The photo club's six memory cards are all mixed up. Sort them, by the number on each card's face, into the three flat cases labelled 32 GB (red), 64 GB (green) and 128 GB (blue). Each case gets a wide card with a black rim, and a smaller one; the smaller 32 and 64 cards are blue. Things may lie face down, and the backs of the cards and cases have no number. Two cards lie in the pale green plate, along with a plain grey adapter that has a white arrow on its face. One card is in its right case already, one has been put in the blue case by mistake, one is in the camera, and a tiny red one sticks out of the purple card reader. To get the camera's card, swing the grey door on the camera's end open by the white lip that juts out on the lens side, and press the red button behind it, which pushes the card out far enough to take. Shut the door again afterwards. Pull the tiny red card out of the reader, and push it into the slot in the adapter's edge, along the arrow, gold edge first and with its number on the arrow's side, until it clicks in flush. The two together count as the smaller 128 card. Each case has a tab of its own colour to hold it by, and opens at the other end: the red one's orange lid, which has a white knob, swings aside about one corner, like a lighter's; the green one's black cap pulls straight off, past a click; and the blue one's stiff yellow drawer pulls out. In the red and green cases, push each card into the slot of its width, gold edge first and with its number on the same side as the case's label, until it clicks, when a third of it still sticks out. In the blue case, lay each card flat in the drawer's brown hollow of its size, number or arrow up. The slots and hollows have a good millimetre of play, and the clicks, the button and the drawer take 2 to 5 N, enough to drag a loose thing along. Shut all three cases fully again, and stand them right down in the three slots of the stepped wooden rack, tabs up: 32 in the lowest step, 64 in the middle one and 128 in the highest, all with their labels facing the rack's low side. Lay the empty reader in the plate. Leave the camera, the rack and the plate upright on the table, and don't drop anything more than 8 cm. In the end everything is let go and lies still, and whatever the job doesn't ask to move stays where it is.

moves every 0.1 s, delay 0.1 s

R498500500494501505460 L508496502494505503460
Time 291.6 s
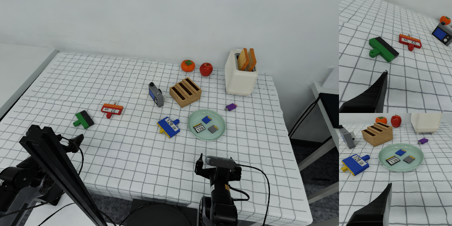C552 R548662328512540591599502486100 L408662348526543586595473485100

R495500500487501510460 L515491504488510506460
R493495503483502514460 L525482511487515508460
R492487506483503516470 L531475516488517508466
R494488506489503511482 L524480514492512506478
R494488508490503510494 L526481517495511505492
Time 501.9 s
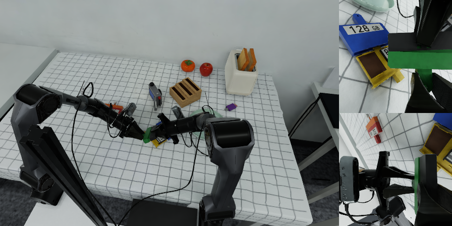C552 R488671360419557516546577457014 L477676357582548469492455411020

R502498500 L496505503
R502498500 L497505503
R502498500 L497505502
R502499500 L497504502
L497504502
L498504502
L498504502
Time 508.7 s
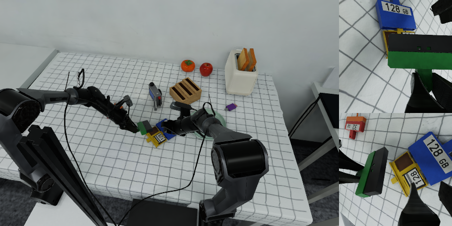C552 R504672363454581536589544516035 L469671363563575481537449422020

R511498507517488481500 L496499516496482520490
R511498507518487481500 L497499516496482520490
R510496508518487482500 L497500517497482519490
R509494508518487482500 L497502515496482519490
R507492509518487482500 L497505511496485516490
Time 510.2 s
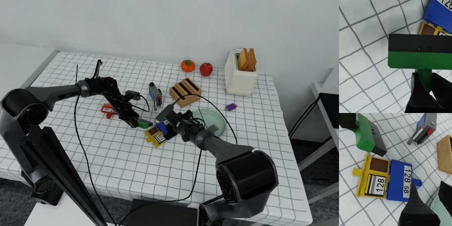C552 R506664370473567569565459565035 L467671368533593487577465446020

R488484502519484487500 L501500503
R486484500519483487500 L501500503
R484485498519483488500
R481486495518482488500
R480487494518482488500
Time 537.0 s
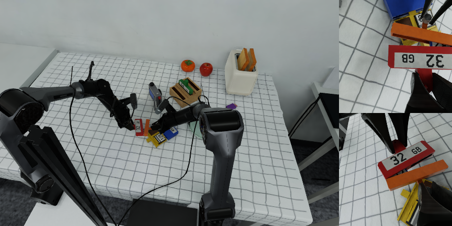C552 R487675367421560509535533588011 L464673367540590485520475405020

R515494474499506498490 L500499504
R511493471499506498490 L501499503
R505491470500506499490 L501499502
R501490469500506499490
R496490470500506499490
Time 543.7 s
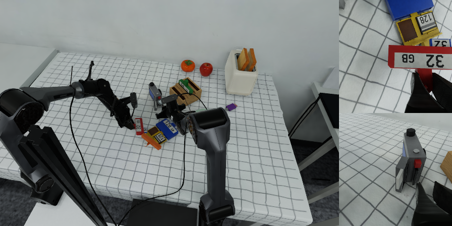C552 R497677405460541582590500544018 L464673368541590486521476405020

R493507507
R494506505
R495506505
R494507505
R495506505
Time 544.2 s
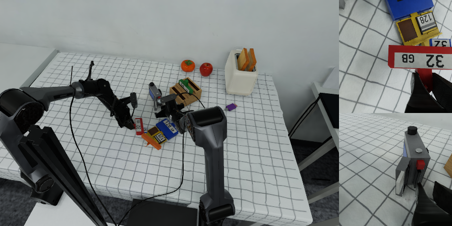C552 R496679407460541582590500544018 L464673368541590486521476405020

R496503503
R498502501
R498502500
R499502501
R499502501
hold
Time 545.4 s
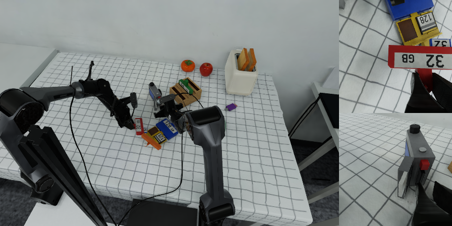C552 R494681409459540582589501545018 L464673368541590486521476405020

R494504504
R494503506
R495501507
R496501507
R497502506
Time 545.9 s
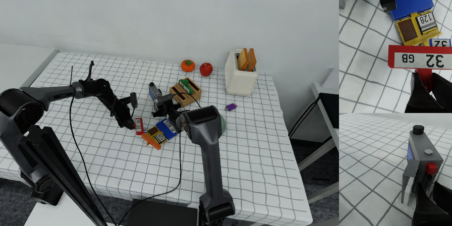C552 R492681411458538583589501545018 L464673368541590486521476405020

R498503506
R499504504
R500504502
R500504500
R500504499
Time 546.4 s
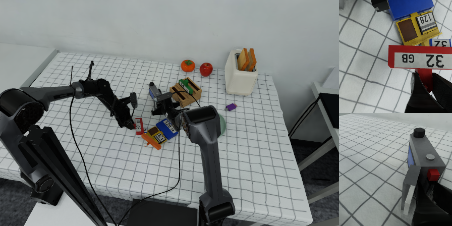C552 R491681413458538583589501545018 L464673368541590486521476405020

R500503499
R500503499
R501502500
hold
R501501500499499500482
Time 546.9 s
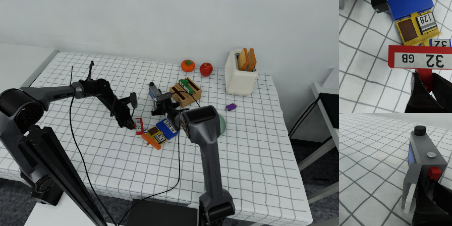C552 R491682413459539582589501545012 L464673368541590486521476405020

R501501500500499500482
R500500499500499500494
hold
hold
hold
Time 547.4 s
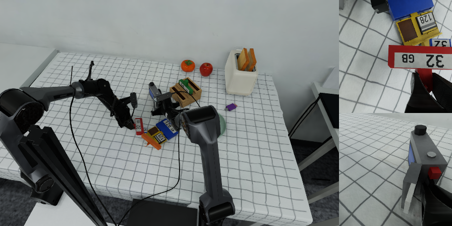C552 R491682413458540582589501545004 L464673368541590486521476405020

hold
hold
hold
hold
R502500494
R505500488
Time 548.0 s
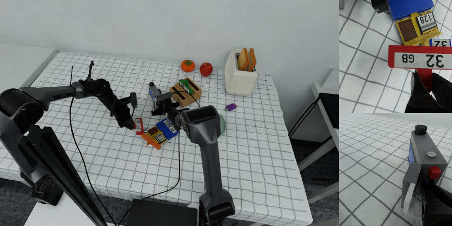C552 R491682412458539582589501545004 L464673368541590486521476405020

R508501483
R509501482
R512498480
R516496479
R518493480
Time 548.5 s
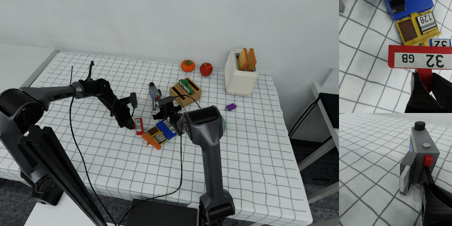C552 R495682404457540581589502546004 L464673368541590486521476405020

R517490484
R514487489
R512488491
R510490493
R509491494
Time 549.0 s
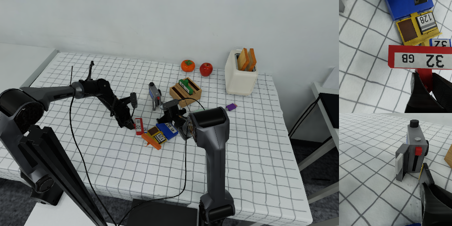C552 R499680399457541581589501546004 L464673368541590486521476405020

R507493497
R507493497
R508492496
R509492495
R507493496
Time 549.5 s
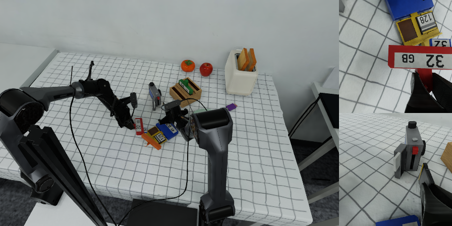C552 R501678397457540581589501546004 L464673368541590486521476405020

R505494498
R504495500
R503495500
R503496500
R503496500
R503496501
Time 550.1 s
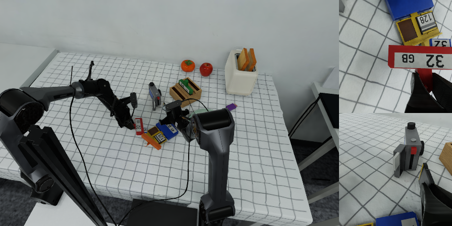C552 R501678397457540581589501546004 L464673368541590486521476405020

R503497501
R502499501
hold
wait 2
R498485501504498499496
R497470501509496498496
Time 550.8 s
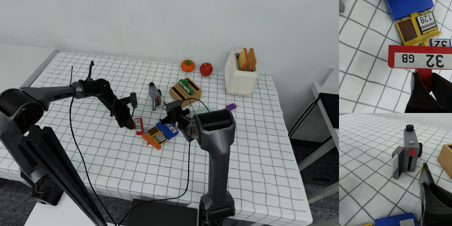C552 R502676397457539582589501546004 L464673368541590486521476405020

R495461502512495496496
R493457500515492493496 L500498498499500498490
R492457497517490491496 L499496496499501497490
R493467497514492492496 L499496495499501497490
R492468496515491490496 L498494491498502493490
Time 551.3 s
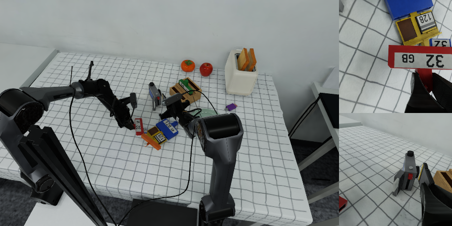C552 R500658397452525584584485553004 L464673367542589485520475405020

R492468494516490488496 L497493486497502489490
R491467492518489485496 L496494480496504484490
R490467490519488485496 L495495475495505480490
R490471489518488484496 L494499472495506477490
R490475487518488483496 L494501470495506475490
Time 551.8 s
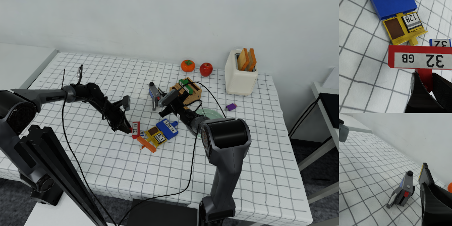C552 R497647394444516581572461557004 L461673360558579479511467406020

R490479486518488483496 L495504472495506477490
R490482486518488482496 L497505475496505478490
R490487484517488482496 L500503483497504485490
R491491483516488482496 L501501489498502490490
R491496482515488482496 L502498495498501495490
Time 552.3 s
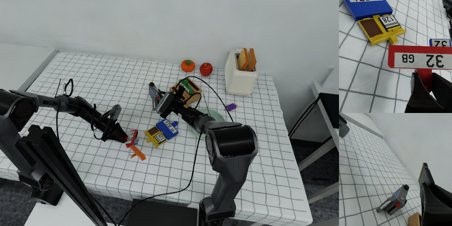C552 R493640387433512573548431555004 L459675353573563473498463407020

R492500481515488482496 L502497495497501497490
R492506480514487481496 L502498495497501497490
R492509479514487481496 L502497495497501497490
R493514477513486481496 L502498497
R493517475513486481496 L501498498
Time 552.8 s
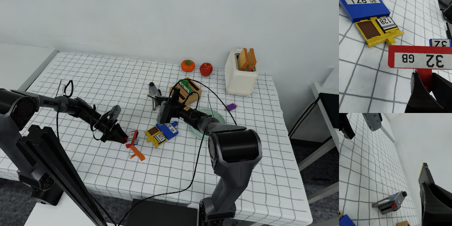C552 R490643379424517563519413546004 L459675352574561471496461408020

R494524473511485481496
R495528472510484481496
R496533471507484483496
R497537471505484485496
R498535475502486488496
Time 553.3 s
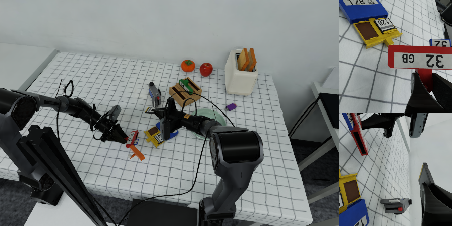C552 R489652368417527549492407537004 L459675352574560471496461408020

R498538476499488490496
R499537478497490492496
R499536480496491493496
R499531483496492494496
R499521489497495496496
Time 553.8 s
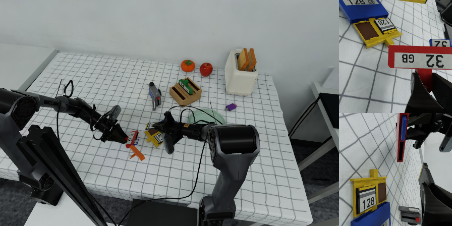C552 R488664360414536537477410537004 L459675352574560471496461408020

R496518492497497497496
R493516493497498498496
R491516493497498498496
R491515495497499499496
R493514497497499498496
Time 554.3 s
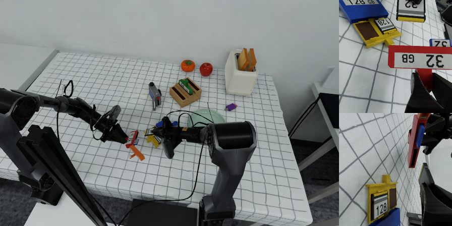C552 R486668357414538533475411538004 L459675352574560471496461408020

R494514498497500498496
R493512498
R492511499
R493510500
R496509500
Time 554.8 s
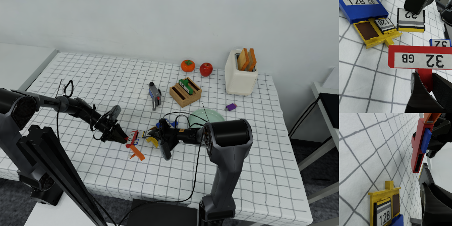C552 R483670356414539532474411538004 L459675352574560471496461408020

R499508500
R500508500
R500508500
R500508500
R500506500
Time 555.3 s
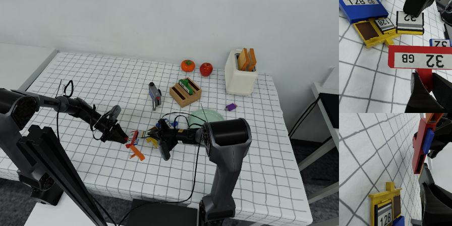C552 R483671356414540532474412539004 L459675352574560471496461408020

R500504500
hold
hold
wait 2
R497499500
R494499501500499500496
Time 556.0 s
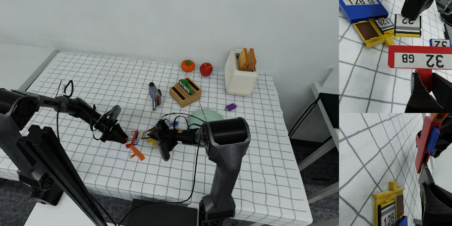C552 R483672356414541532473412540004 L459675352574560471496461408020

R492498501500498501496
R491497503
R492495505
R492494506500499501496
R495495506
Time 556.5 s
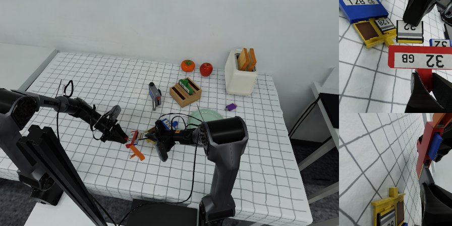C552 R480672355414541529472413540004 L459675352574560471496461408020

R497496505
R498497503
R499498503
R499498503
R499497503
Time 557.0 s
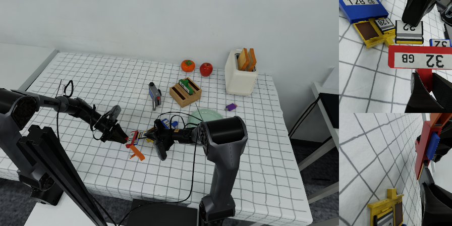C552 R480672356414541529473413540004 L459675352574560471496461408020

R499497502
R499498501
hold
hold
hold
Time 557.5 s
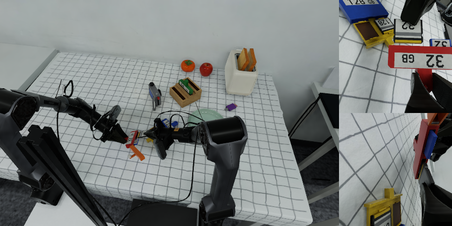C552 R479672357413540529473413540004 L459675352574560471496461408020

hold
R499500500
R498500500
R497501500
R496501500
R496501501
R496501502
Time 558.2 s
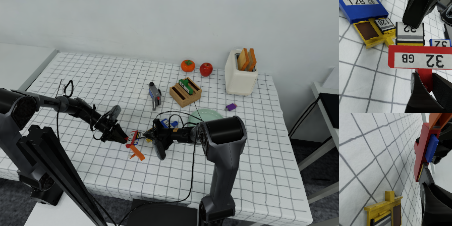C552 R478672356413541528472413540004 L459675352574560471496461408020

R497501503
R496501503
R497501502
R497501501
R498501501
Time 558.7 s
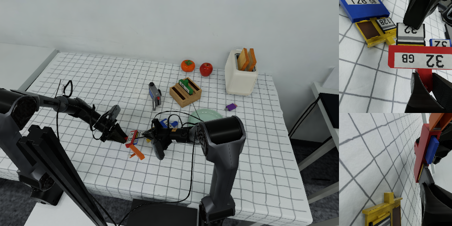C552 R477672356413541529472413540004 L459675352575560472497460408020

R498501501
R498501501
R498501501
R498500501
L501499499
L501499498
L501499498
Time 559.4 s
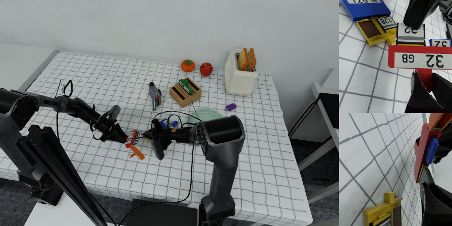C552 R477672357414541529472413540004 L459675352574561472497461408020

R500499500 L501499499
R501499500 L501499498
R501498500 L501499498
R502498500 L501499499
R502498500 L501499499
R502498500 L501499499
R502498500
R502498500
R502499500
L498501503
L498501503
L498502503
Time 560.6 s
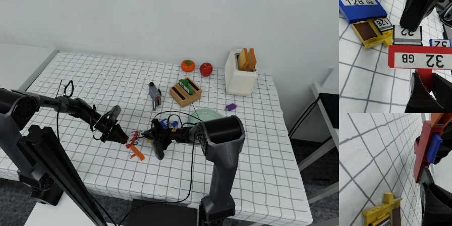C552 R477672356413540529473412540004 L459675351575560471496460408020

L498502503
L498502503
L498502503
L499502502
L499502502
L499502502
L499501501
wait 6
R495501500
R490503499
R486504500
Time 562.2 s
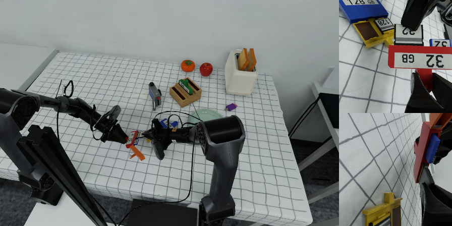C552 R477672356413541529472413540004 L459675351575560471496460408020

R483505500
R482505500
R481505500
R482505500
R484505500
